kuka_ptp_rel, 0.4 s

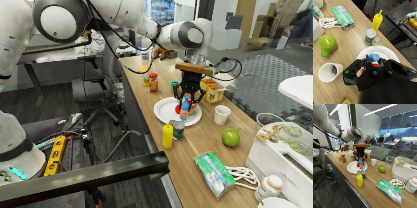R joints 4 43 1 -73 -21 93 -42, 649 -27 70, -32 -37 -87, -79 62 3, 31. Camera 361 -532 505, 25 77 -59, 95 -31 0

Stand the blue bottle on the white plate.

PTP_REL {A1 -0.14, A2 -0.26, A3 0.12, A4 -0.42, A5 0.01, A6 0.34, A7 0.00}
GRIP(0.2)
